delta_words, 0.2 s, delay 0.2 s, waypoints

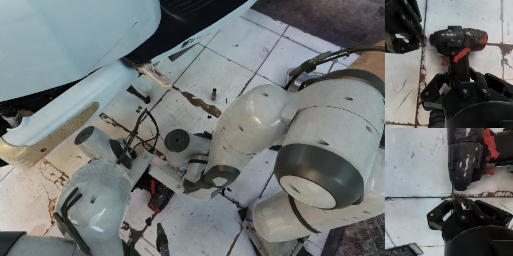R -44 930 229, -1 100 2, -83 -2 56, 22. L -188 925 178, 34 92 -20, -52 0 -85, 56. Camera 963, 0 92 40, 100 0 0

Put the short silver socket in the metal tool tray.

R right 30 up 1 away 35 tipnear 1 close 22 L left 3 down 1 near 7 tipnear 1 cw 2 tipright 1 close 40
